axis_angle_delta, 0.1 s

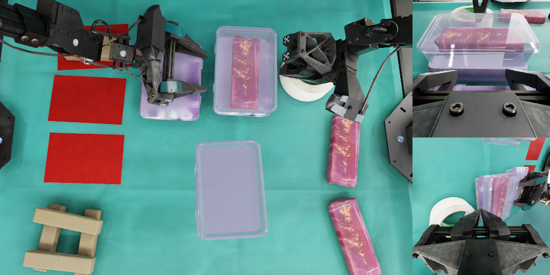R 125 -158 67, 3 57 -82, 7 82 57, 0. L 129 2 59, -4 -92 -39, -100 4 0, 65. Camera -134 10 680, 21 -3 -98, 0 -100 3

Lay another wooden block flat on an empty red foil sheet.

right position: -0.5 -1.7 3.5; rotation: -0.99 0.11 -0.06 1.2
left position: 0.2 2.4 2.0; rotation: -0.09 -0.02 1.00 5.8; gripper: 6.5
